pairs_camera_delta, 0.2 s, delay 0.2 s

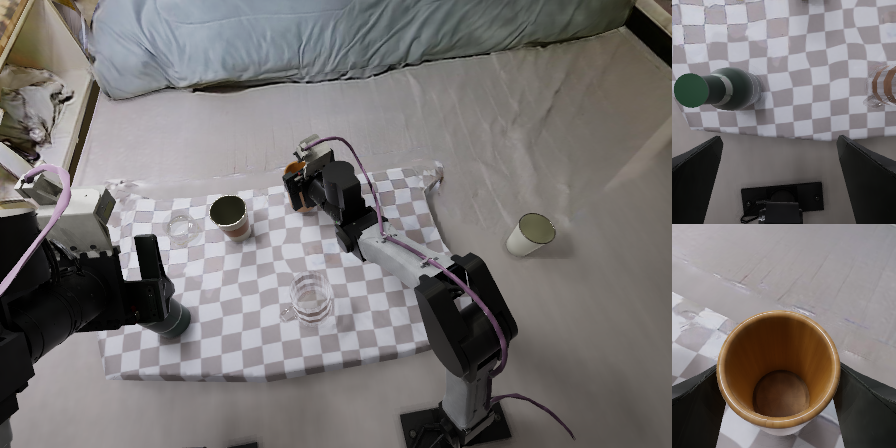R -83 -106 784, -60 -58 55, 79 -53 29, 70. L -270 86 456, -5 -22 97, 100 -6 4, 87. Camera 755, 0 -49 -87

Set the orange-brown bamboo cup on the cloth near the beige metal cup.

R: position x=-14 y=+12 z=+20 rotation rx=-1.8 ry=-0.3 rz=-2.2 grip=-41 | L: position x=+0 y=+0 z=+0 rotation rx=+0.0 ry=+0.0 rz=+0.1 grip=+1
